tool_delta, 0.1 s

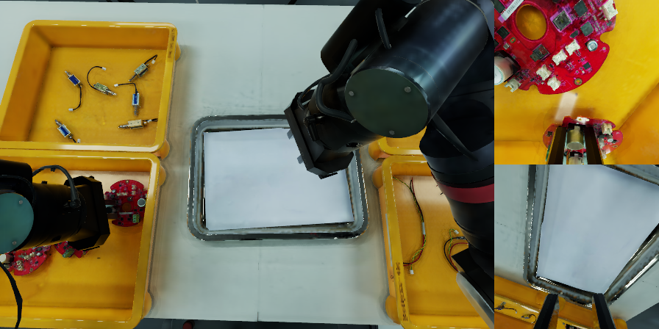R 82 433 163, -24 97 6, 35 14 -93, 32. L -266 546 74, 19 97 17, -25 -12 96, 15. Camera 589, -1 96 29, 100 1 0

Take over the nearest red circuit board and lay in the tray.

R470482507501498511499 L495504477499500501485
